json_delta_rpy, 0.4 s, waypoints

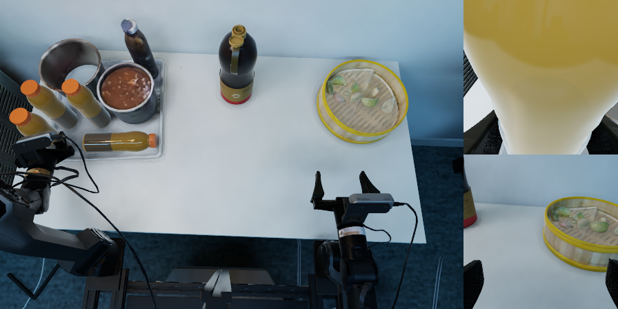R 181 -295 168, 97 -1 -25, 0 -100 6, 99. L 294 471 97, 87 22 -44, 26 -97 2, 60. Camera -8 -26 895, 32 -1 -95, 1 -100 1

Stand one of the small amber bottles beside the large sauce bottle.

{"left": {"position": {"x": 3.1, "y": 2.0, "z": 11.3}, "rotation": {"roll": 0.7, "pitch": -1.7, "yaw": 0.0}, "grip": 0.20}}
